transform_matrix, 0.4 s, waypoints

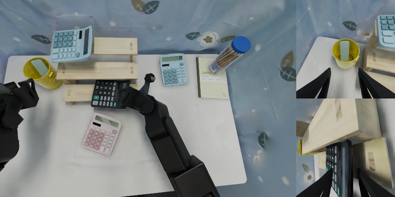R 479 2 90, 54 58 -60, -13 -65 -75, 44. L 500 307 194, 81 13 -57, 16 -99 1, 49. Camera 296 -26 663, 26 -10 -96, -9 -99 8
right matrix: 0.829 -0.129 0.544 0.479 -0.484 -0.652 0.583 0.002 0.279 -0.747 -0.604 0.090; gripper: 0.044
left matrix: 0.564 0.163 0.809 0.500 0.102 -0.987 0.127 0.307 0.819 0.010 -0.573 0.194; gripper: 0.049

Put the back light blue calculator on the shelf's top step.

right matrix: 0.830 -0.128 0.543 0.449 -0.479 -0.661 0.577 -0.045 0.285 -0.739 -0.610 0.124; gripper: 0.045
left matrix: 0.564 0.161 0.810 0.500 0.101 -0.987 0.126 0.307 0.819 0.011 -0.573 0.194; gripper: 0.050
